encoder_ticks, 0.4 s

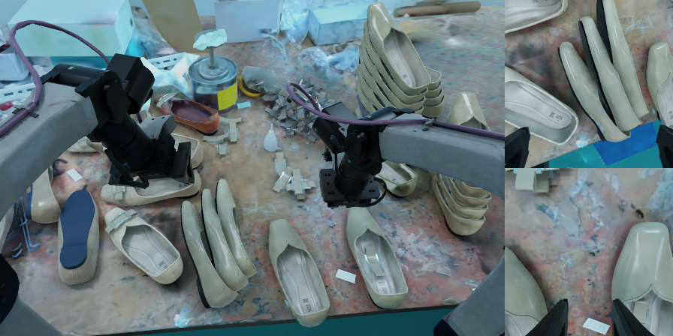R joints 27 95 67 -54 5 28, 291 -175 112, 16 -1 -99, -2 -100 1, 29. L joints -19 92 86 -72 14 -12, 297 162 213, 11 -30 -95, -17 -95 27, 89. Camera -115 35 728, 64 -5 -77, -7 -100 0
2356,3126,2814,1429,2104,2364,29,1829,3096,3024,1232,2210,1916,89

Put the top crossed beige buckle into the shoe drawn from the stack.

2374,3253,2961,1432,2121,2393,32,1829,3096,3024,1232,2210,1916,90
